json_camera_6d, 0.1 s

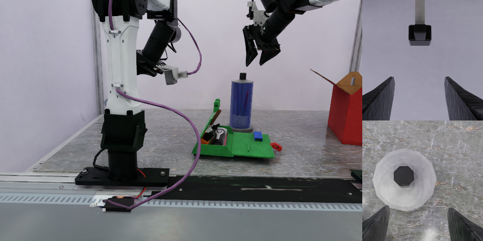R 245 -201 917, -27 34 90, 94 -11 33, 51. L -165 -138 850, -49 80 36, -25 26 -93, 43. Camera 300, 0 -96 -26
{"right": {"position": [0.245, -0.201, 0.917], "rotation": [-0.209, -0.933, 0.294, 0.939, -0.107, 0.326], "gripper": 0.051}, "left": {"position": [-0.165, -0.138, 0.850], "rotation": [0.836, 0.544, -0.072, -0.252, 0.263, -0.931], "gripper": 0.043}}

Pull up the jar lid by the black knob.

{"right": {"position": [0.236, -0.195, 0.916], "rotation": [-0.206, -0.913, 0.353, 0.945, -0.092, 0.315], "gripper": 0.050}, "left": {"position": [-0.165, -0.138, 0.850], "rotation": [0.836, 0.543, -0.072, -0.251, 0.263, -0.931], "gripper": 0.044}}
